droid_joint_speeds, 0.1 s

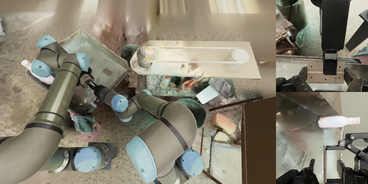R joints 128 -64 120 -209 -75 83, 415 316 680, 52 74 -43, 25 35 90, 45. L joints 94 -85 104 -94 -110 -48, 431 329 675, -24 -35 -91, -82 57 -1, 74. Camera 77 0 1461, 35 2 -94, 2 -100 -1

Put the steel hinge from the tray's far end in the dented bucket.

[0.03, -0.02, -0.04, 0.05, -0.03, 0.01, 0.94, 0.00, 0.00, 0.00, 0.00, 0.00, 0.00, 0.62]
